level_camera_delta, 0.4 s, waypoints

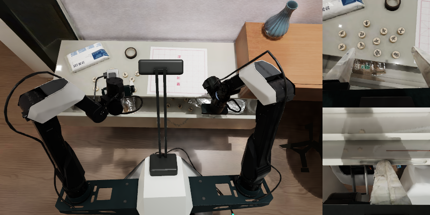R 228 941 277, 0 99 -12, 100 0 -3, 0. L -193 814 383, -11 62 77, 99 1 13, 101. Camera 1230, -1 95 32, 100 1 0

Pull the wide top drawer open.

R499501439495499499500 L500500500
